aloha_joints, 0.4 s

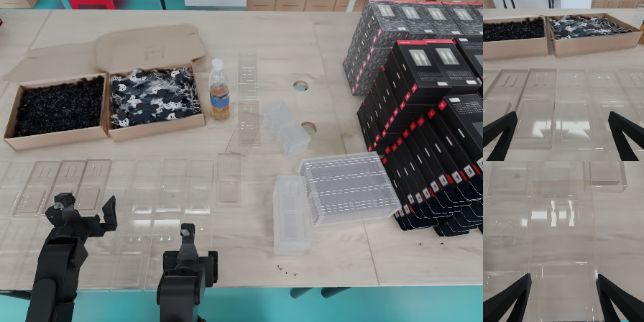R joints 1 1 46 -112 22 -43 83, 312 -35 60, 59 -3 -81, -2 -100 2, 70. L joints -4 -5 2 105 5 0 -33, 448 233 84, 93 1 -36, 1 -100 -1, 99. Camera 137 -130 764, 53 -2 -85, -2 -100 2
[-0.063, -0.091, 0.028, 1.834, 0.081, 0.006, -0.568, 0.99, 0.019, 0.011, 0.810, -1.948, 0.384, -0.749, 1.452, 0.70]

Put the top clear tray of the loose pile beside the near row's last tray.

[-0.064, -0.095, 0.031, 1.829, 0.086, 0.004, -0.562, 0.99, 0.098, -0.008, 0.803, -1.866, 0.322, -0.777, 1.300, 0.59]
